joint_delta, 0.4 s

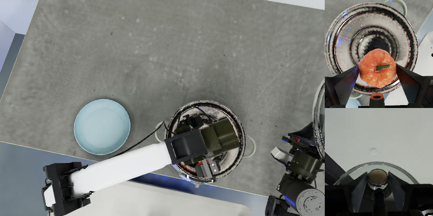R joints -3 53 19 50 14 -160, 326 -364 292, 93 -29 23, 18 90 39, 45. L joints -61 122 125 -78 -1 0, 231 -100 169, 12 -21 -97, -87 -50 0, 75. Camera 168 -6 813, 23 5 -97, 19 -98 0

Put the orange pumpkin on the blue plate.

R492502497507490483455 L500500548455501495459
